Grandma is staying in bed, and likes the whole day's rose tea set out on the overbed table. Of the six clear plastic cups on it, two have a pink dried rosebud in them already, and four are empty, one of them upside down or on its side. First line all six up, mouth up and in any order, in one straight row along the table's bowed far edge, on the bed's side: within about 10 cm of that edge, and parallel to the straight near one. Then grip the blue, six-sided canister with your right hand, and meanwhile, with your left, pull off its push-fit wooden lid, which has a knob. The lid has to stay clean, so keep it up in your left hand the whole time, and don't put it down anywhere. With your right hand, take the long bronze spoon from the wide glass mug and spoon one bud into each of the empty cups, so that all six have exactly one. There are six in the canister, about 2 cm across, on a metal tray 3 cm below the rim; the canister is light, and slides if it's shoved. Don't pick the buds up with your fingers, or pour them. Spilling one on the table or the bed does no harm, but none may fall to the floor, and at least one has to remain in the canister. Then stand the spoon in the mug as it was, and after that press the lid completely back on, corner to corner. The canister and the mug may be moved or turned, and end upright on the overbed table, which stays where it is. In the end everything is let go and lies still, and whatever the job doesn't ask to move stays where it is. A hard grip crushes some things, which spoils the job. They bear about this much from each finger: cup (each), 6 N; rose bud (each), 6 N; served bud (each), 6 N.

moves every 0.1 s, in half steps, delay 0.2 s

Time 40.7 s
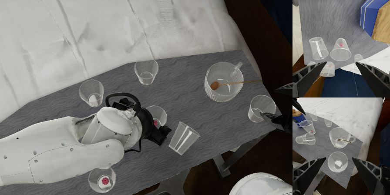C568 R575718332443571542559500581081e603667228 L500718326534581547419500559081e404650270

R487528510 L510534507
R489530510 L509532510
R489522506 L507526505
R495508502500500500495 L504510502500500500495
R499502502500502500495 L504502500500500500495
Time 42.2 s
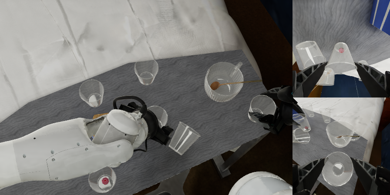C568 R571728335443571542560500580069e603671231 L503728328534582546420500559069e408656272

R500470500 L497470501
R500462500 L501460503
R501462498 L502460501
R499476497 L502474501
R498492499 L500490500
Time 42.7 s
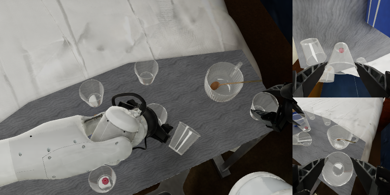C568 R571722335443571542560500580069e603670231 L503723328534582546419500559069e407655272

L500500500
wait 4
R498482499 L497482501
R497464501 L496464500
R496432505500496500500 L482434505
R493410506 L471416507
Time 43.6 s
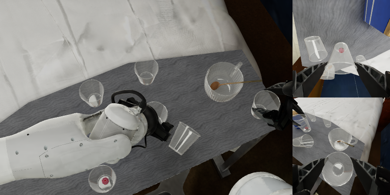C568 R571718335443571542560500580069e603669231 L503719328534582546420500559069e406652271

R480414515503492499500 L451428514
R469430521503490499500 L439454515
R464440524503488499500 L435472515
R452458530503486499500 L433482515
R443478536503482499500e524478565 L428492515
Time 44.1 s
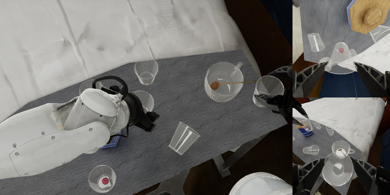C568 R566698338441571538555501584069e608664238 L491704331534582546420500560069e398644264

R437488540501480498500e523474573 L426498514
R437496540501482498500 L426498516e472476458
R435498540500482500500 L426498516e474470458
R435498540500480500500 L423498517
R460498526501488498500 L452500510
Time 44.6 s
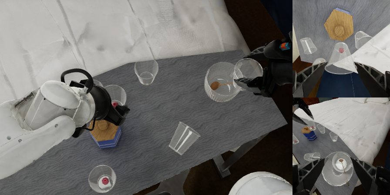C568 R552695346436571530543500590069e612660252 L475703333535582546420500560069e391642255

R460504526503488499500 L452500510
R449512532502486501500 L441500511e488478473
R438514539500484500500 L421500516e486472468
R463506525500490500500 L452500510
R466514523501490498500 L455506509
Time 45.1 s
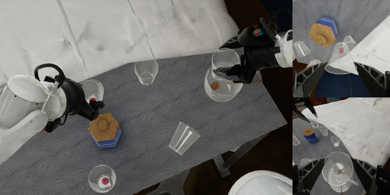C568 R539697354432570522531500595069e612655268 L460703336535582546420500560069e387638248

R454526530501490498500 L448510510
R444534535501486498500 L430514516
R467520521501490498500 L459508509e498486490
R472528519499494497500 L473520506e499490497
R460540526500492500500 L476532505
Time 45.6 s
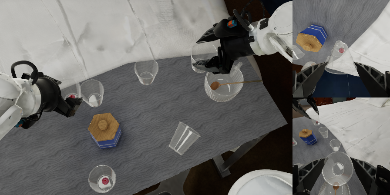C568 R527702361431571515521500598069e609645285 L447705339534582547419500559069e385637243

R455552529499490497500 L470544504
R474534515500494496500 L482528501
R475536513500494496500 L489528500
R464544524500492500500 L493536501
R462552523499490497500 L493544497
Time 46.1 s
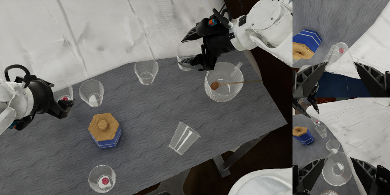C568 R519710366430570512517500599069e603637297 L442712340534582547420499559069e385637243

R477536512500494496500e469500537 L499528497
R487532505e482510523 L498526499
R491534507 L497530501
R493536506 L496532498
R494528504498498499500 L498526499
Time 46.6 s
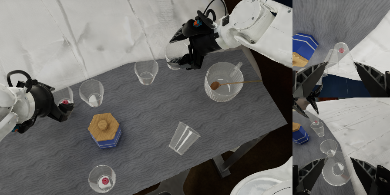C568 R513718370430571509512499599069e595634307 L441720340534582547419500559069e386640244

R497522503 L500520500
R497518501 L500516500
R497516501 L500514500
R499514502 L498514499
R501514503 L500514500
